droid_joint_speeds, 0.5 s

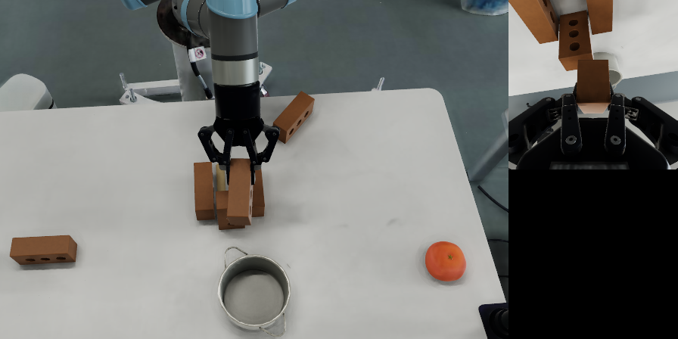R joints 145 -93 -133 -8 74 -148, 469 315 166, 56 30 -77, -35 93 10, 38. Camera 842 485 973, -43 -17 -88, -40 92 2

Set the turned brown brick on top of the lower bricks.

[0.04, 0.01, -0.04, 0.05, -0.04, -0.02, 1.00]
